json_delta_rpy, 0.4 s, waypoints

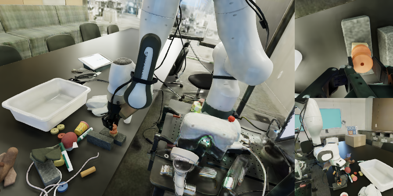R 432 103 83, 9 -3 -99, 31 95 0, 34. Camera 181 675 644, 16 -84 -52, -95 -28 16

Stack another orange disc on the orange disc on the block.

{"arm": {"position": {"x": -5.3, "y": 2.4, "z": -6.7}, "rotation": {"roll": 0.0, "pitch": -0.1, "yaw": 1.5}, "grip": 0.00}}
